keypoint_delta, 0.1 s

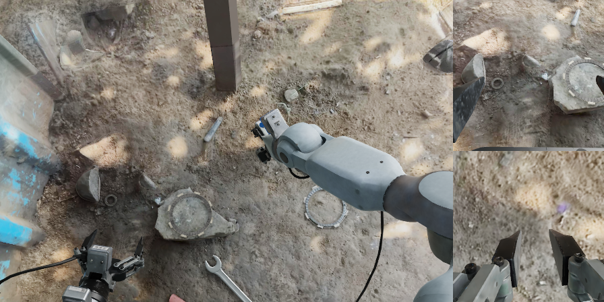R 102 1163 364, -18 95 26, 83 1 55, 28. L -237 992 117, 12 60 79, 99 0 -15, 101. Camera 1222, 0 96 30, 100 0 0

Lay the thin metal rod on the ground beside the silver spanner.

R507513508498502497506501502
